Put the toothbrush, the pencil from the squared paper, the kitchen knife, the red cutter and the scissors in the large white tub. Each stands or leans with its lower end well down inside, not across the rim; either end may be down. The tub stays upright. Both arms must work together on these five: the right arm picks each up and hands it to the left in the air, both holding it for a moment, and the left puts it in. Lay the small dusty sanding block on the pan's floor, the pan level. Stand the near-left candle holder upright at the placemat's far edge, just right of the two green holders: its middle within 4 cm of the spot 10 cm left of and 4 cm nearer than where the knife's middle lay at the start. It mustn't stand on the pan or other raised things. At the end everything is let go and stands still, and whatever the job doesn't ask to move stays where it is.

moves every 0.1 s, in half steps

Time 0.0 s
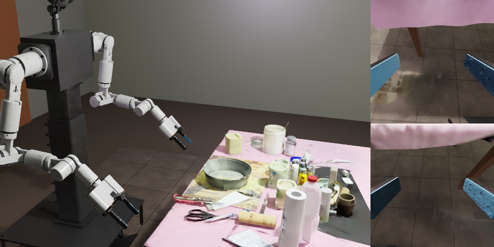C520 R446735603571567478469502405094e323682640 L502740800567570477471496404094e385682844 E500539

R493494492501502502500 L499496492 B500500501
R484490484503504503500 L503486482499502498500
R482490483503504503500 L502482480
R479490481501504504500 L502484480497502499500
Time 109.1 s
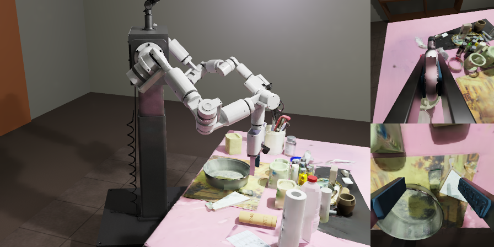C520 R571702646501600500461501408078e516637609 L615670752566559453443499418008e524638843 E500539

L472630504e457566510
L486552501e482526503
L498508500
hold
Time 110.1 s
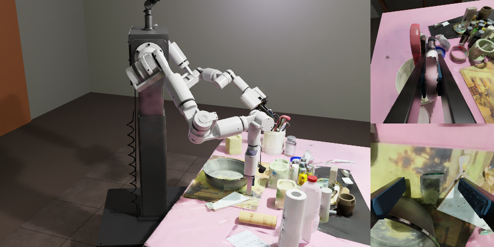C520 R567725645500600500471500404078e509647612 L612683753565560454442500418008e519646844 E500539

R496514500
hold
hold
hold
R502502502500500500478 L500502500
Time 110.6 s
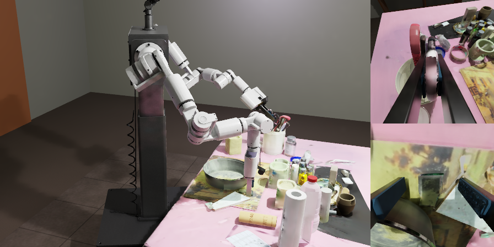C520 R567726645500600500471500404073e509648612 L612683753565560454442500418008e519646844 E500539

R502504502500500500478 L500504500
R500506502500500500488 L500506500
R500506500 L498506500e481518481
R502506500 L500506500e479522479
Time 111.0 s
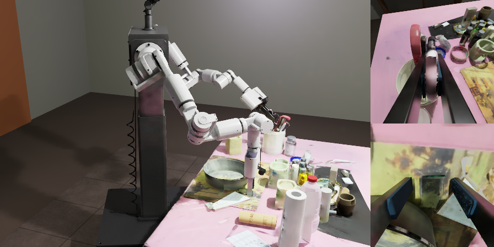C520 R568727646500600500471500404057e509648613 L612683753566559454442500418008e517648842 E500539

R502506502 L498508500
R500506502 L498506500
R500506502 L500506500
R502506500 L500506500
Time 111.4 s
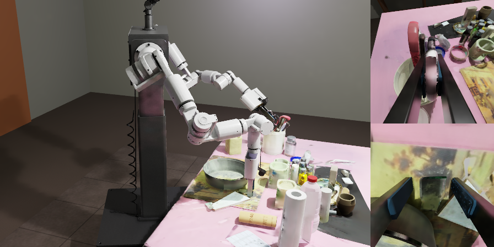C520 R568728646500600500471500404057e509649613 L612684753566559453442500418008e516650841 E500539

R502506500 L500508500
R500506502 L500508500e491508489
R500506502 L500506500e491508489
L498504498
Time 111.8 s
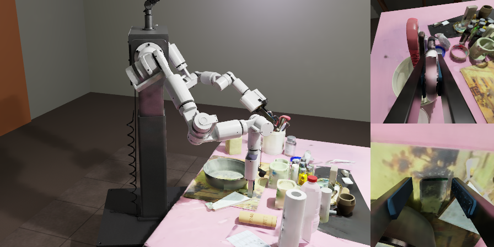C520 R568729646500600500471500404057e509649614 L612685752566559453442500418008e514651840 E500539

hold
hold
hold
R500500500500502498460 L500500500502502500529
R500500500500502498460 L500500500500502500529
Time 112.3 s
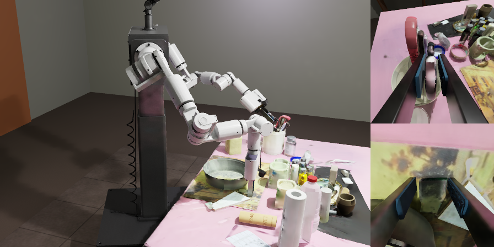C520 R568729646500600500471500404042e509649614 L612686752565559453442500419023e514651840 E500539

R500500500500500500500 L500500500500500500520
R500500500500500500508 L500500500500500500507
R500502500500500498508
R500500500
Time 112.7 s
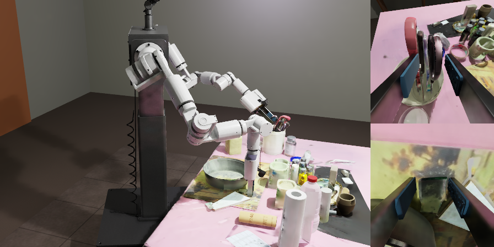C520 R568730646501600500471500404047e508649613 L612686752565559453442500419036e514651840 E500539

hold
hold
hold
R500500500500500500480
R500500500500500500480
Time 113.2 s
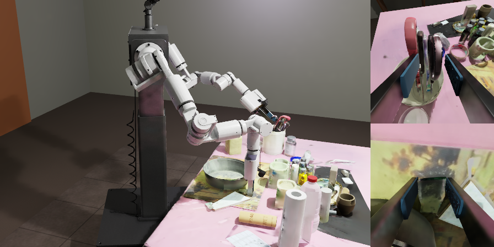C520 R568730646501600500471500404039e508649613 L612686752565559453442500419036e514651840 E500539

R500500500500500500488
R500500500500500500489
R500500498500500500489
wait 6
R507468490 L487468509
R515434479 L473434518
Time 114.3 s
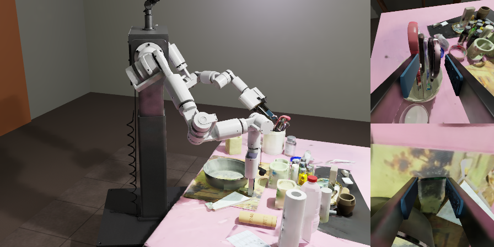C520 R569725644501600500471500404039e509647612 L610681753565559453442499419036e514651842 E500539

R515424479 L467426524
R511426485500498500490 L462428530
R495426512500488500490 L458428534
R482424537500480500490 L454430535e499504514
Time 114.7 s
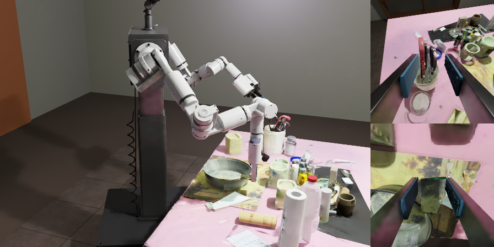C520 R569708644501600500477500403039e513641609 L601664760565559453442500419036e516650847 E500539

R477426549500476500490 L452428535e500502508
R473426555500474500490 L452424535
R484458533500486500490 L473460520
R498490508 L494492506
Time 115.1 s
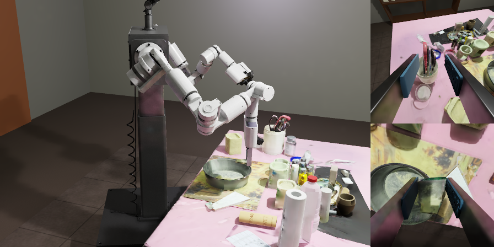C520 R565697653501600500491500400039e517638611 L594652766566559453442500419036e517649849 E500539

hold
hold
hold
R493522520500494500490e499510510
R476570569498478502490e500536540
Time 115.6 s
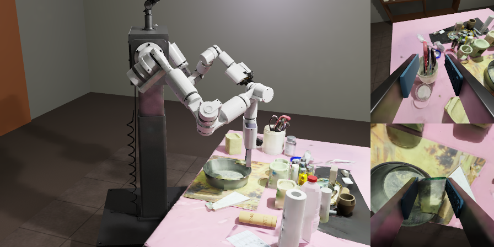C520 R564701657501600499495500400039e517641614 L594653766566559453442500419036e517649849 E500539

R453616623498460504490e496562572
R433628656500450500490e489570588
R429606650502452498490e483560581
R448564601504468498490e487538555
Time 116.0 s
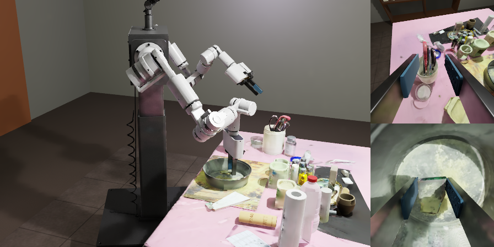C520 R550725686500600500528500404039e515652629 L594653766566559453442500419036e517649849 E500539

R480522539502488498490e493514520
R498504506
hold
hold
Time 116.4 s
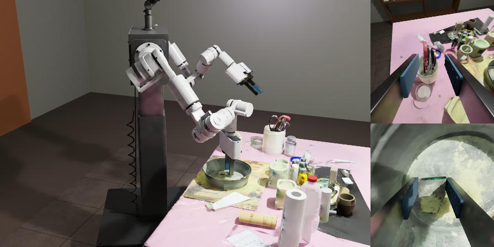C520 R549727689501600501530500405039e514654631 L594653766566559453442500419036e517649849 E500539

hold
R498502500
R498504500
R500506500500502502490
R500506500
R500504500
R500506500
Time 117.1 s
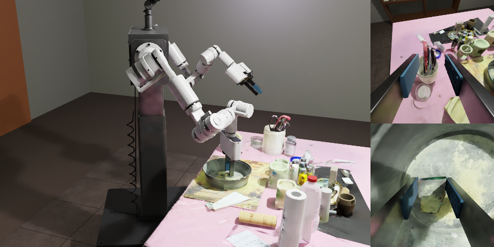C520 R549728688500600500530500405039e514654631 L594653766566559453442500419036e517649849 E500539

R500504502
R500504502
R498506500
R498504500
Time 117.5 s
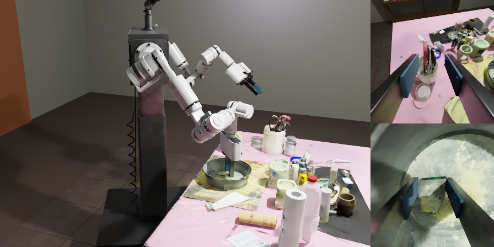C520 R549728689500600501530500405039e514655632 L594653766566559453442500419036e517649849 E500539

R500504500
R500506500
R500506500
R500500500
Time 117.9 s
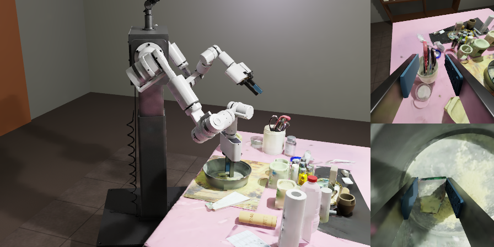C520 R549729689500600501530500405039e514655632 L594653766566559453442500419036e517649849 E500539

R500500500
hold
R500498500
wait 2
R498498500500500500516
R498496500500500500516
R498482500500500500509
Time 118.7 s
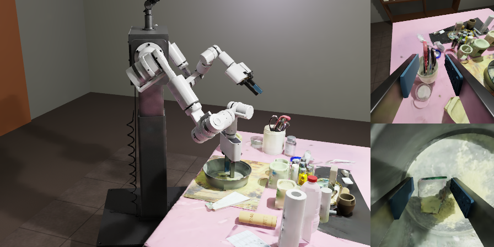C520 R549728689500600500530500405053e514655631 L594653766566559453442500419036e517649849 E500539

R500470498
R500468496504494500500
R498466494508490502500
R496466492512484503500
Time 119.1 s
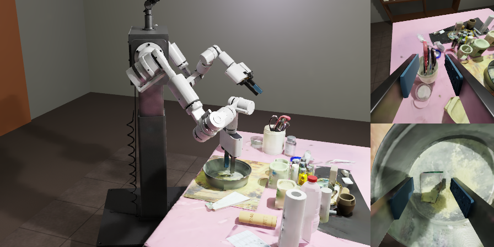C520 R549722688499600505536505407053e515652628 L594653766566559453442500419036e516649849 E500539

R496466492518478501500
R496468492520474501500
R497468490522472499500
R497466490522474499500
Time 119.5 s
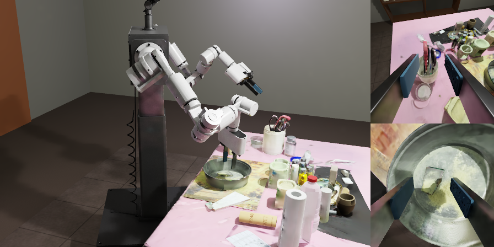C520 R548714686496598520555519418053e513648617 L594653766566559453442500419036e516649849 E500539

R497466488522474499500
R496468492522472497500e485470447
R495468490522474495500e483468449
R495464490524474493500
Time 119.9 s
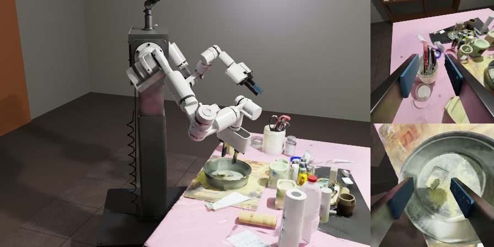C520 R547707685493593536572530437053e509642607 L594653766566559453442500419036e516649849 E500539

R495466490524476493500
R496482494512488497500
R498496498
R500500500
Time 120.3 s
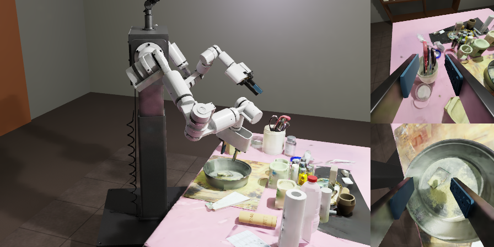C520 R547704684492590543577533446053e506640602 L594653766566559453442500419036e517649849 E500539

hold
R502500506502498500500e504502504
R507498520506492498500e509506513
R516496541510486495500e517510523
R522494561515480491500e522512533
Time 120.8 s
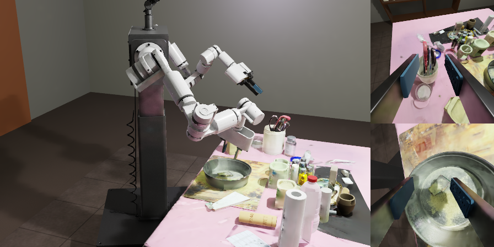C520 R549703690491588547582533454053e509642606 L594653766566559453442500419036e517649849 E500539

R528492576519474489500e528514542
R531490588523472485500e531516550
R532486598525470483500e533514556
R532484602523468481500e536512562
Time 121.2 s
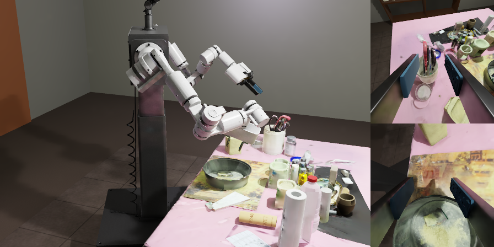C520 R556701709489580559594528480053e515645617 L594653766566559453442500419036e517649849 E500539

R530482604523468479500e534508564
R526482604523470479500e532504564
R522482597521472479500e530502564
R519482589517474479500e527500560
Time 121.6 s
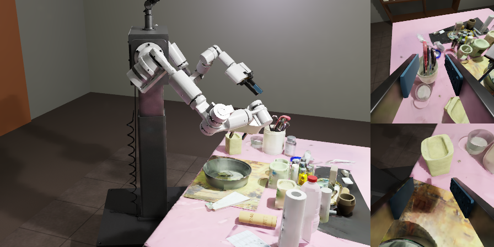C520 R562698730486571569599513506053e522646630 L594653766566559453442500419036e517649849 E500539

R515484579515478481500e523498553
R510486565513482483500e517496545
R505490546509486488500e512496533
R502494528504492494500e509496521
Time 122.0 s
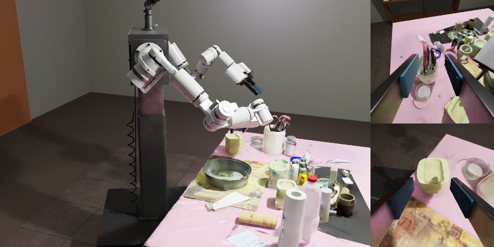C520 R564696742485567573598501519053e526645639 L594653766566559453442500419036e517649849 E500539

R501496510e504498506
hold
hold
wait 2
R500500500500500500540
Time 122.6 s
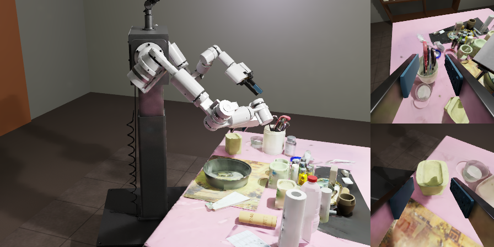C520 R564696743485567573598500520059e526645640 L594653766566559453442500419036e517649849 E500539

R500500500500500500540
R500500500500500500529
R500500500500500500516
hold
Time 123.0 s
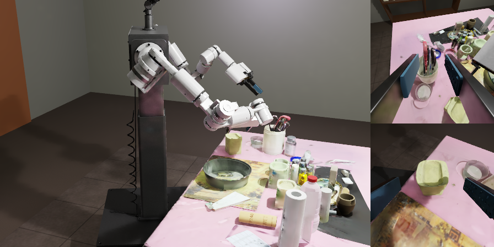C520 R564696743485567573598500520094e526645640 L594653766566559453442500419036e517649849 E500539

hold
hold
R500520508e498506508
R497560520e493516522
R495568522e491518523
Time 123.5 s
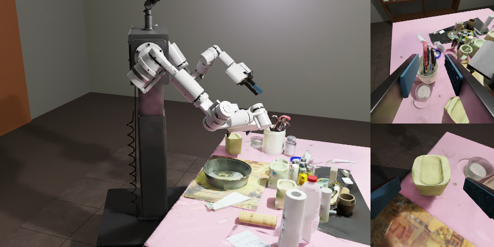C520 R564703746485567573598500520094e525646642 L594653766566559453442500419036e517649849 E500539

R495532510e495510512
R500504502
R500500500
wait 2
R496520528e499504520
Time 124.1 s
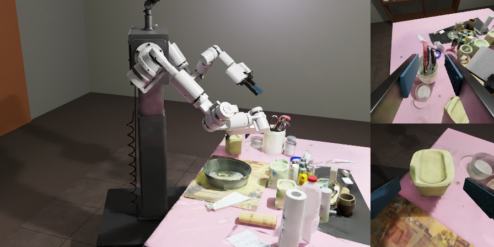C520 R564707747485567573598500520094e525648645 L594653766566559453442500419036e517649849 E500539

R488560571e498510562
R482566577e496510566
R488530539e498504532
R498504508
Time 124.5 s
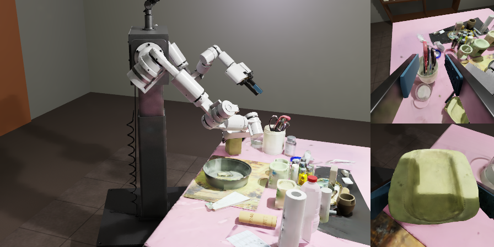C520 R561716759485567573598500520094e525649655 L594653766566559453442500419036e517649849 E500539

hold
hold
hold
R500500500500502500460
R500500500500502500460
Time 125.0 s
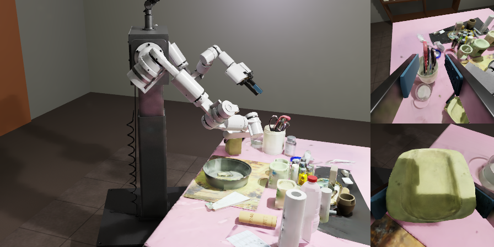C520 R562716759485567573598500520082e525649655 L594653766566559453442500419036e517649849 E500539

R500500500500500500460
R500500500500500500460
R500500500500500500460
R500500500500500500460
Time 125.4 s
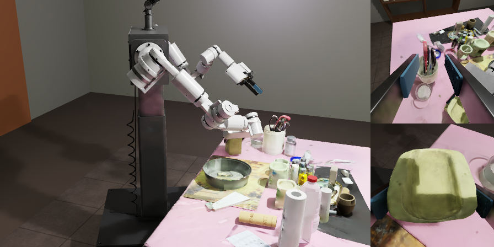C520 R562716759485567573598500520081e525649654 L594653766566559453442500419036e517649849 E500539

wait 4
R500476500
R500450500
R500442500
R502442498
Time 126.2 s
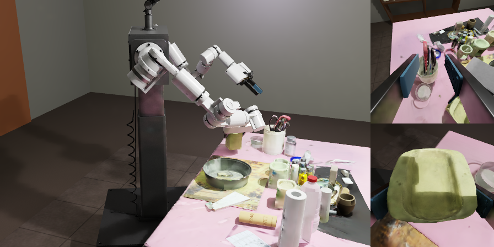C520 R561707758485567572598501519081e527646650 L594653766566559453442500419036e516649849 E500539

R505442476
R509442456
R512442435
R515442419
